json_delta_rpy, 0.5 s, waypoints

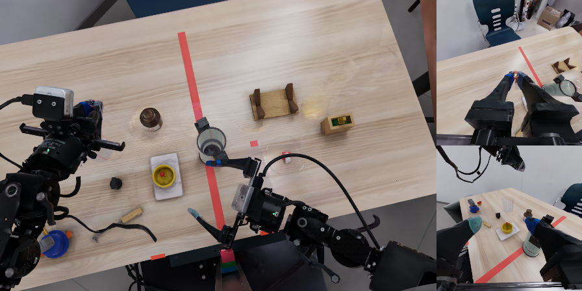R 207 32 172, 54 83 -13, 84 -54 0, 83. L 377 178 233, 78 -36 -52, -39 -92 5, 5. Camera 148 15 779, 21 -5 -98, -21 -98 1

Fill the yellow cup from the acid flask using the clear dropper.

{"right": {"position": {"x": -0.2, "y": 0.5, "z": 0.7}, "rotation": {"roll": -0.3, "pitch": -0.3, "yaw": -0.3}}, "left": {"position": {"x": 15.8, "y": -37.6, "z": -10.0}, "rotation": {"roll": 2.5, "pitch": 1.1, "yaw": -5.5}, "grip": 0.01}}
